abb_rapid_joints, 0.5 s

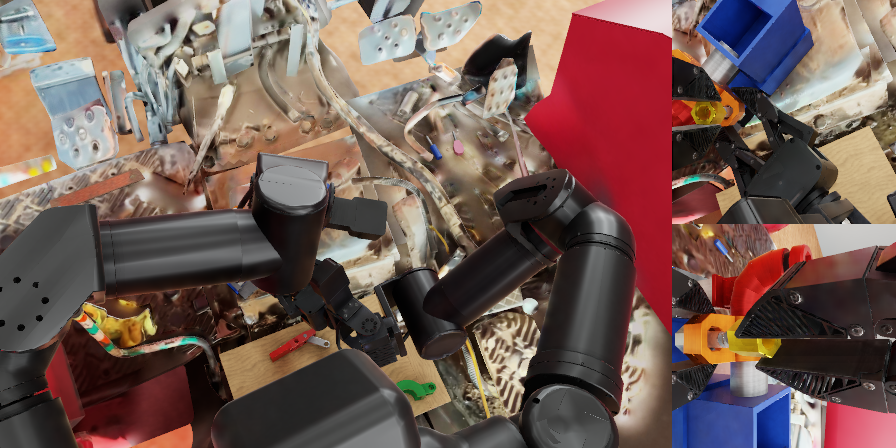R joints 98 -136 -42 -120 -63 -33 -62, 444 -53 164, 87 38 -31, 40 -92 0, 38. L joints 65 179 75 -103 38 70 -57, 417 -65 253, 20 10 -98, -88 45 -13, 22. Camera 7 4 1167, 41 -16 -90, -38 -93 0
T_ROB_R: MoveAbsJ [97.5,-136.1,-42.3,-120.5,-62.9,-32.9,-62.4], vmax, fine, tool0;
T_ROB_R: g_MoveTo 37.8;
T_ROB_L: MoveAbsJ [64.9,178.8,75.3,-103.4,37.7,70.3,-56.6], vmax, fine, tool0;
T_ROB_L: g_MoveTo 21.7;

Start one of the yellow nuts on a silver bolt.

T_ROB_R: g_MoveTo 0.0;
T_ROB_L: MoveAbsJ [69.2,179.3,76.9,-103.9,28.8,74.2,-61.8], vmax, fine, tool0;
T_ROB_L: g_MoveTo 0.0;
